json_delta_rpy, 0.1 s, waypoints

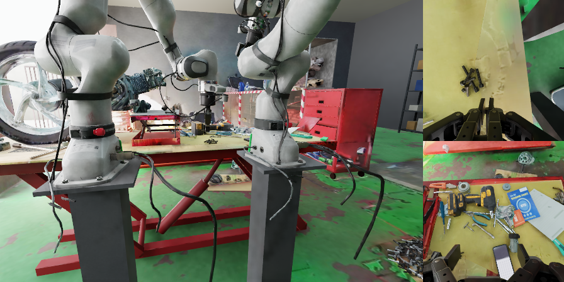R 349 -352 384, 46 1 -89, -1 -100 -2, 90. L 270 -117 74, 1 1 -100, -98 18 -1, 10. Camera -685 87 233, 95 -22 -22, -23 -97 0

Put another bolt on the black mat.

{"left": {"position": {"x": -0.3, "y": -3.5, "z": 3.2}, "rotation": {"roll": -0.3, "pitch": 0.7, "yaw": -0.1}, "grip": 0.00}}
